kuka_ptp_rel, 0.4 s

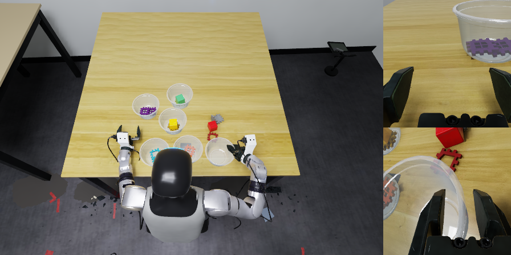R joints -9 -50 -26 -10 58 61 28, 291 -234 73, 70 48 -53, 29 -87 -40, 29. L joints -22 20 17 23 -14 -10 -15, 380 276 46, 100 5 -6, 4 -100 -6, 82. Camera -119 -49 1028, 46 1 -89, 4 -100 1

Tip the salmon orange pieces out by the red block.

R: PTP_REL {A1 -0.76, A2 -7.10, A3 -7.00, A4 -3.24, A5 7.98, A6 9.77, A7 0.70}
R: GRIP(36.4)
